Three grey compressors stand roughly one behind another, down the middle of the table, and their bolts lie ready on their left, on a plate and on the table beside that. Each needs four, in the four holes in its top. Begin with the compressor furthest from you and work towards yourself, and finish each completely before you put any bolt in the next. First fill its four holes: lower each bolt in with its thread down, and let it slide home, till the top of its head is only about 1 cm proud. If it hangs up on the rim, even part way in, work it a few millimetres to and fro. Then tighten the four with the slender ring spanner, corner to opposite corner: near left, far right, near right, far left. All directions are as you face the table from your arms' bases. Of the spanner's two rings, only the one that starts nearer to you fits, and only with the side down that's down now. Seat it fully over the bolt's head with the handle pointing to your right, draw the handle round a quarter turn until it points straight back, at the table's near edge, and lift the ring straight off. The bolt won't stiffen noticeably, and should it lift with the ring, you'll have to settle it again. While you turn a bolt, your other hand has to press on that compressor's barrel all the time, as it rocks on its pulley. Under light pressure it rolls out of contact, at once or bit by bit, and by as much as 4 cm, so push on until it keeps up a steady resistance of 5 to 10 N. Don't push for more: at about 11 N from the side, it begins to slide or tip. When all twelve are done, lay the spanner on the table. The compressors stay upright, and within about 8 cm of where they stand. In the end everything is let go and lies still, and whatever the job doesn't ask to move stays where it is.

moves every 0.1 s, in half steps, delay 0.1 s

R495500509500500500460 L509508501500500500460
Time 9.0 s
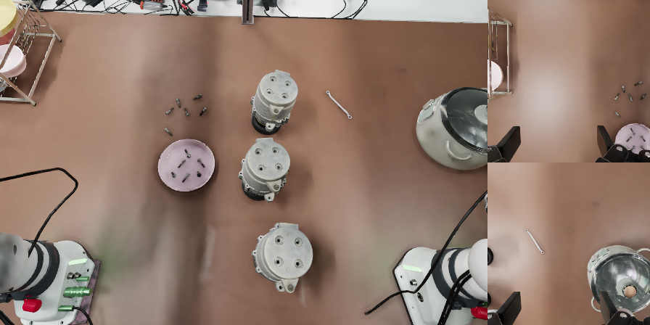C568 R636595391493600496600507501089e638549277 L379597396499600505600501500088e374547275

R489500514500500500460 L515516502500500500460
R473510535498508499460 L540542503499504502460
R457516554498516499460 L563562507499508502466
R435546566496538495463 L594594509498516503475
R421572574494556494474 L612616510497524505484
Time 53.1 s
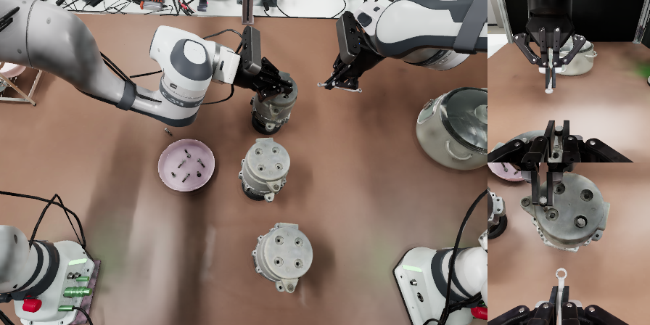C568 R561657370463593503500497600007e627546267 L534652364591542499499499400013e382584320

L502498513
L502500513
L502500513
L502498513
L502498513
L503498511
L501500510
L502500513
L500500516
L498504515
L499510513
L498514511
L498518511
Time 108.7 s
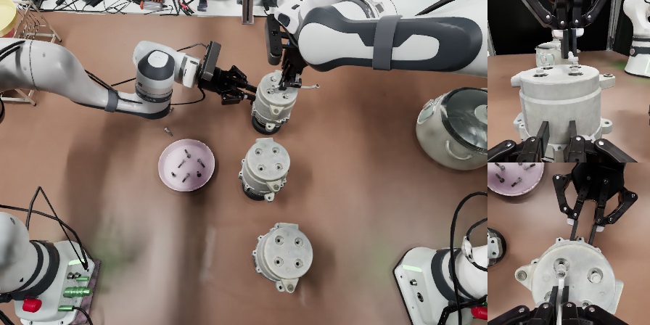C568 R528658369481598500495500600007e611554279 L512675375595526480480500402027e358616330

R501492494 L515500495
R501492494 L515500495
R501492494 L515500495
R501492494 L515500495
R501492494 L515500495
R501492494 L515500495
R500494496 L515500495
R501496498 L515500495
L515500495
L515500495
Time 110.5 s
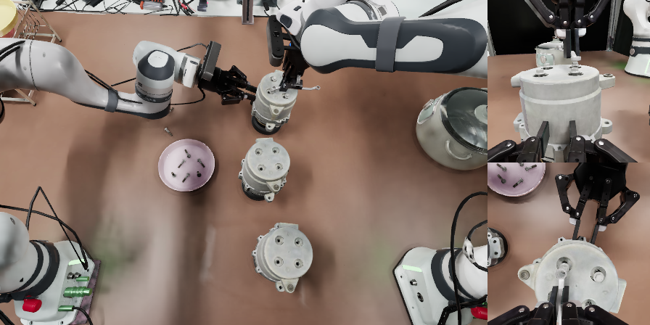C568 R529658368480598500495499600007e611553278 L512675375595526480480500402027e358616330

R489522507 L515500495
R490516508 L515500495
R490512508 L515500495
R490508508 L515500495
R491508507 L513500494
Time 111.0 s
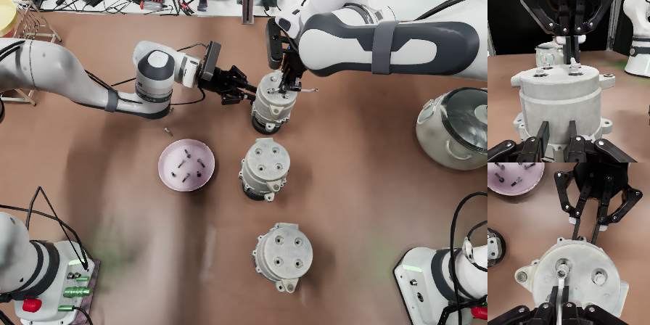C568 R528660368480598500495499600007e611554279 L512675375595526480480500402027e358616330

R491508507 L513500494
R491508507 L513500494
R491508507 L513500494
R491508507 L513500494
R491508507 L513500494
R489506507 L513500494
R487504506 L513500494
R483502506 L512500495
R481498509 L510500494
R481496509 L510500494
R482496508 L511500493
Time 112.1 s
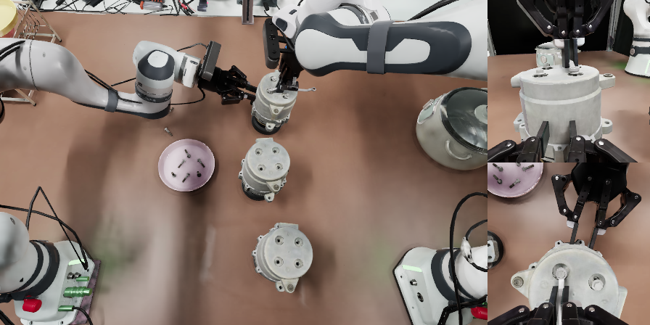C568 R527661369480598500495499600007e610554280 L512675375595526480480500402027e358616330

R483496506 L511500493
R488498500 L511500490
R493500496 L511500490
R497500494 L511500490
R497502494 L511500490
R498502492 L511500490
R498502492 L513500489
R498502492 L513500489
R498502492 L513500489
R498502492 L513500489
R498502492 L513500489
R498502492 L513500489
R498502492 L513500489
R498502492 L513500489
R499502495497510498493 L513500489
R500504496494520499493 L513500489
R501504491491540499493 L513500489
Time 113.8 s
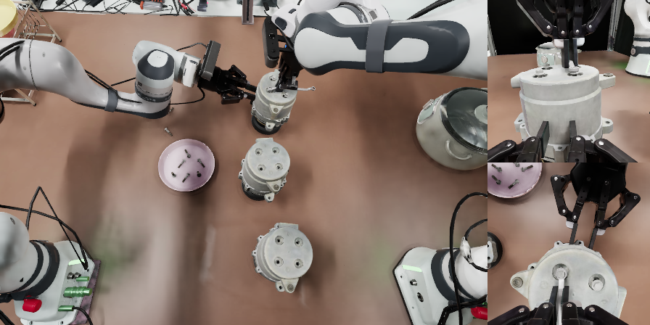C568 R527661369480598500496499600007e609555280 L512675375595526481480500402027e358616330

R499502486489554498493 L513500489
R498502480488568497493 L512500488
R498504476489578496493 L512500488
R497504473490584497493 L510500487
R498504471490586497493 L508500486
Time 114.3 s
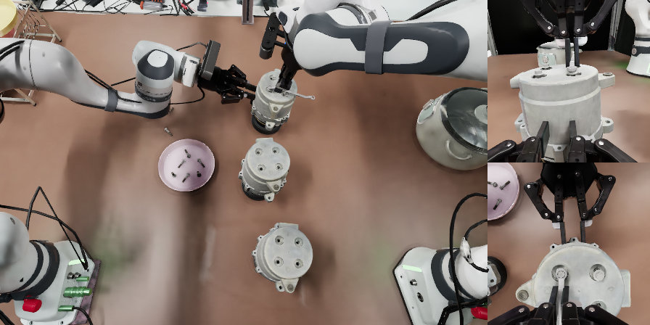C568 R526660368480598500530506595007e609554279 L512675376595526481481500402027e358616330

R497504473491586495493 L508500486
R496504475493586496493 L506500485
R494504475494586494493 L505500487
R493504477494588494493 L505500487
R492502479493588496493 L505500487
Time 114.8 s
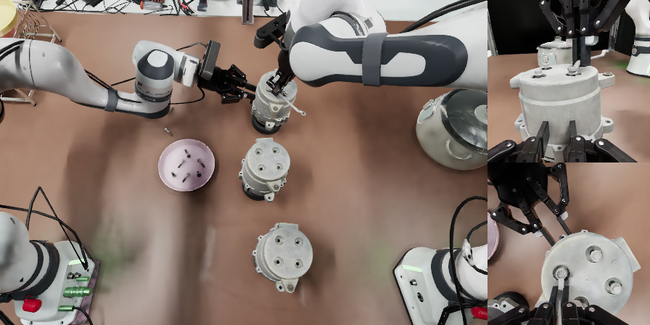C568 R524660366482598503573511567007e608554277 L512675376595526481481500402027e358616330

R491502481491588495493 L505500487
R491502483493582496493 L506500485
R492502486493576496493 L505500487
R494502490494566494493 L505500487
R495504492494556494493 L504500489
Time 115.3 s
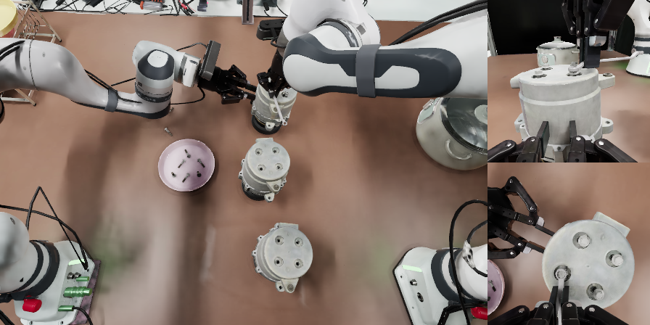C568 R522660363485599505596514523007e606554275 L512675375595526481480500402027e358616330

R498504496495544492493 L503500490
R499504497495536492493 L501500491
R501504498497526494493 L501500491
R504504498498520492493 L501500491
R504504498498514492493 L501500491
